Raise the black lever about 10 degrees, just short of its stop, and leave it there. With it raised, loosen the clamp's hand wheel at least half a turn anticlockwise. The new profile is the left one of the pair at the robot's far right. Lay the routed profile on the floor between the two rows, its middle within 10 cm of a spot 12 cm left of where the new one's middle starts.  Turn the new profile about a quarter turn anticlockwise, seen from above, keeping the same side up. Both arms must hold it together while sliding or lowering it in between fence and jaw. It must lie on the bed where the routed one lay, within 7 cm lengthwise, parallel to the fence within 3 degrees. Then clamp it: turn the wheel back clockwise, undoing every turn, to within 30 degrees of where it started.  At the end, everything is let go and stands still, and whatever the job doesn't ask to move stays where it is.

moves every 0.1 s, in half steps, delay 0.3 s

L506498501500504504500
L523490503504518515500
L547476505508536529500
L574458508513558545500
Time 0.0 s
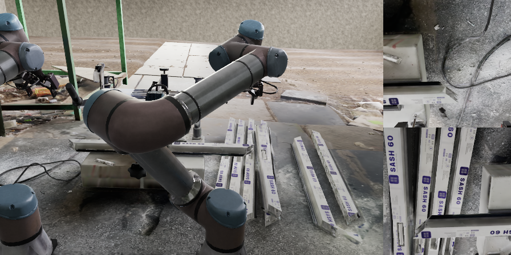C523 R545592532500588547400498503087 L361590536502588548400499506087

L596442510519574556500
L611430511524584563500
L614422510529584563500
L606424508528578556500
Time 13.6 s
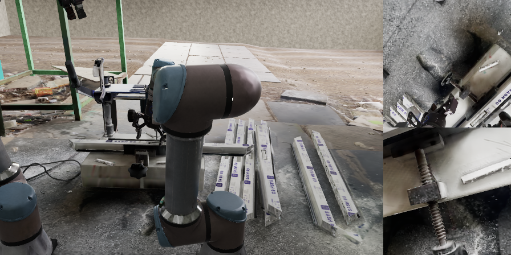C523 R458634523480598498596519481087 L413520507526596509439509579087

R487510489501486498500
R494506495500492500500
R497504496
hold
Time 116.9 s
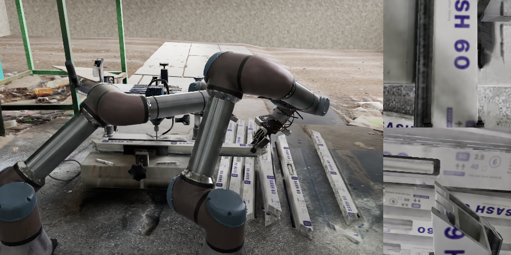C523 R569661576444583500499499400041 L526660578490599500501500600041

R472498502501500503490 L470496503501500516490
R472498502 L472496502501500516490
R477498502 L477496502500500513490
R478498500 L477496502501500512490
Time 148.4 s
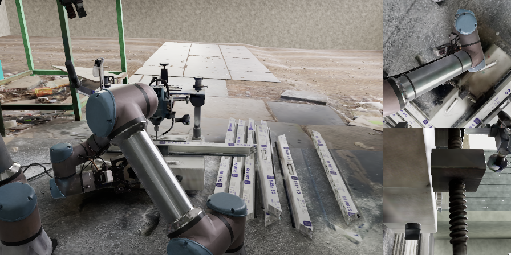C523 R454658521592497539496400501087 L413519507525596510439508579087

hold
hold
hold
hold
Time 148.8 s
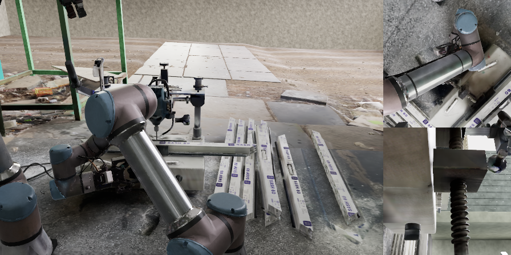C523 R454658521592496539495400501076 L413519507525596510439508579087

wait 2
R502500501500502504500
R502500501500504509500
R500502500501504516500
R500502500500506522500
R500504500501508530500
R500504500500510536500
R500506500500512540500
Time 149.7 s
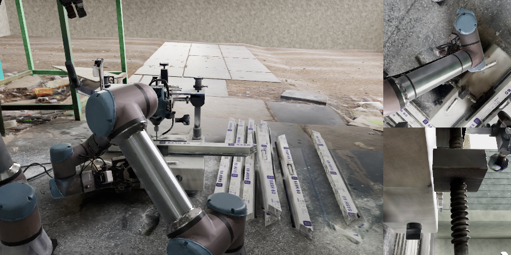C523 R454658521592499538498400501076 L413519507525596510439508579087

R498506499500512545500
R498506499499512547500
R498506499498512548500
R498506499498512548500
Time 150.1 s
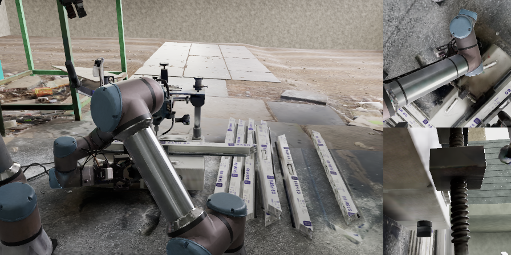C523 R454659520593511535511401501076 L413519507525596510439508579087

R498506499498512548500
R498506499498512548500
R497506501496510547500
R496504500496510549500
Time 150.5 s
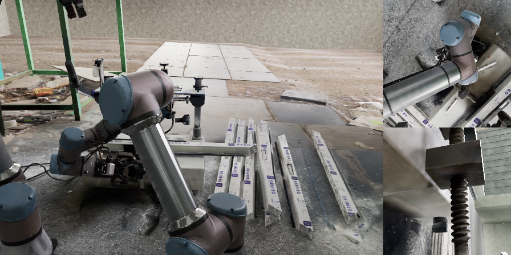C523 R454660520591531529532405501076 L413519507525596510439508579087

R496504500496510549500
R496504500496510549500
R496504500494510548500
R496504500495510547500
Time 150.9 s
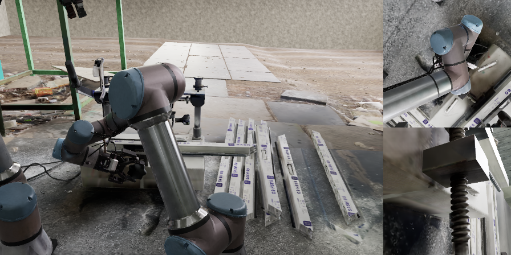C523 R453661520585546525548412500076 L413519507525596510439508579087

R496502500495508547500
R496502500495508547500
R496502500493508546500
R495502502493508546500
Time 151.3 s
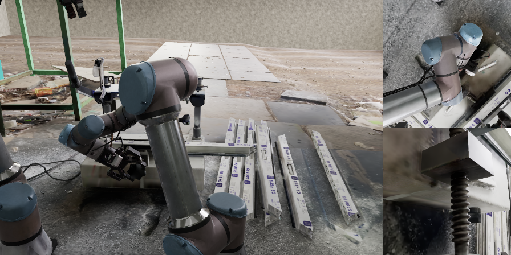C523 R453661520575563520564423500076 L413519507525596510439508579087

R495500502493508546500
R495500502493506546500
R495500502494506544500
R495500502494506544500
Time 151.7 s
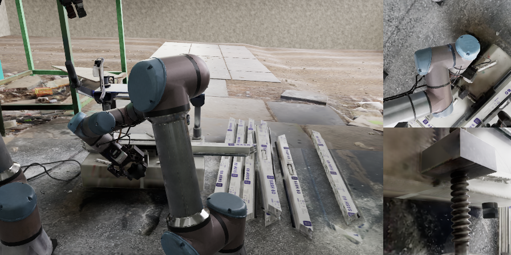C523 R452662519563576516577436499076 L413519507525596510439508579087

R495498502494504544500
R495498502492504543500
R495498502492504543500
R495498502493504541500
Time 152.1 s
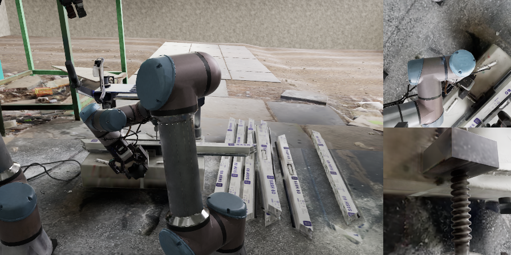C523 R452663519546588510589454499076 L413519507525596510439508579087

R495498502493504541500
R495496502493504541500
R495496502493502541500
R495496502493502541500
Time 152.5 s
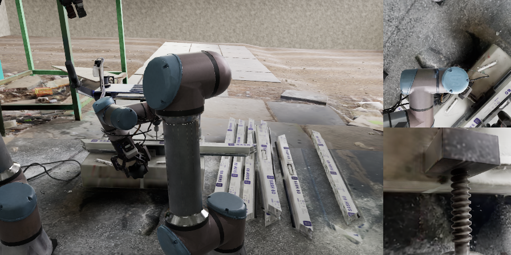C523 R451663519532594507595468499076 L413519507525596510439508579087

R495496502494502539500
R496496503494500539500
R496496503494500539500
R496494503494500539500
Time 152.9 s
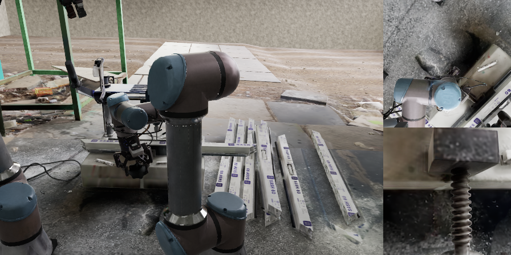C523 R450663519516599502599484498076 L413519507525596510439508579087

R496496503494500539500
R496496503494500539500
R496496503495500533500
R498496504496500527500
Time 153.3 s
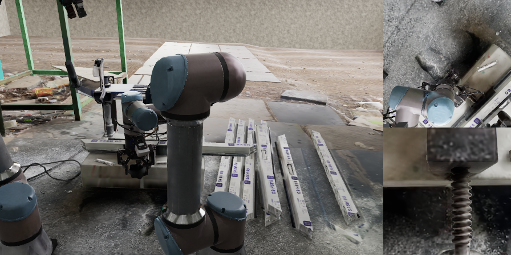C523 R449663518500600499600500498076 L413519507525596510439508579087

R501496503498500517500
R501496503499500511500
R503496504502500505500
R503496504
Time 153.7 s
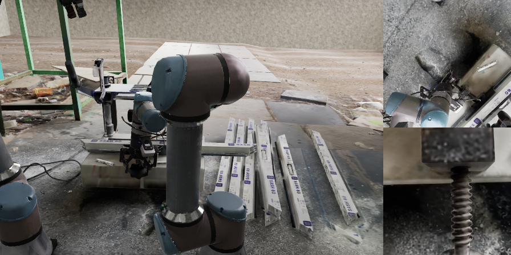C523 R449663518484599495599515498076 L413519507525596510439508579087

R503496504
R503496504
R503496504
R503496504
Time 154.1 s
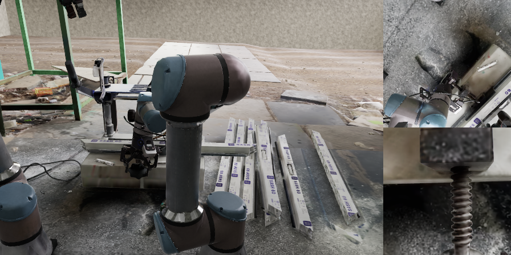C523 R448663518482598495598518498076 L413519507525596510439508579087

R503496504502500501512
R503496504502500501512
R503496504502500501512
R503496504502500501512
R505476503
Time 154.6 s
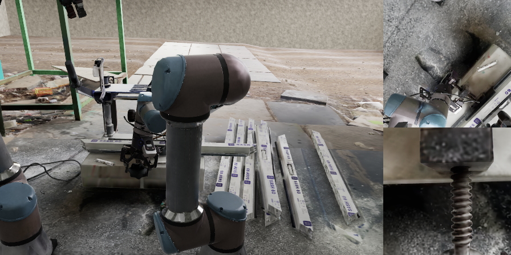C523 R448663518482598495598518498076 L413519507525596510439508579087

R507454504
R515414505
R521378508
R525350508
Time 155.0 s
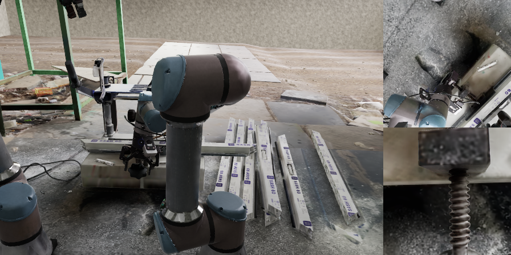C523 R449662518482598495598518498087 L413519507525596510439508579087

R530334508
R524368505
R517408502
R509446500
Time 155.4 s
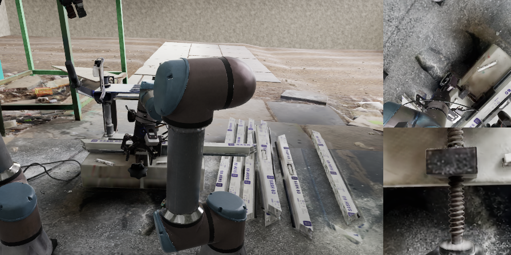C523 R451650519482598495598518498087 L413519507525596510439508579087

R504472500
R502486501
R500492500
hold
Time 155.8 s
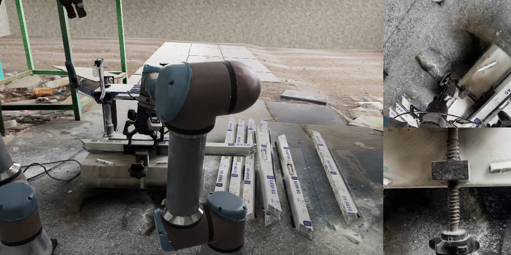C523 R454636520482598495598518498087 L413519507525596510439508579087

hold
hold
hold
hold
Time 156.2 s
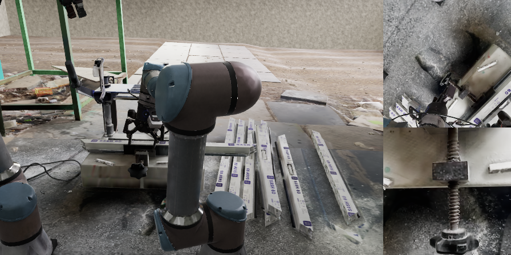C523 R454635520482598495598518498087 L413519507525596510439508579087

hold
hold
hold
hold
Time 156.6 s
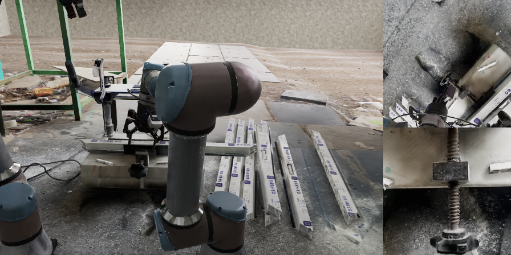C523 R454635520482598495598518498087 L413519507525596510439508579087

hold
hold
hold
hold
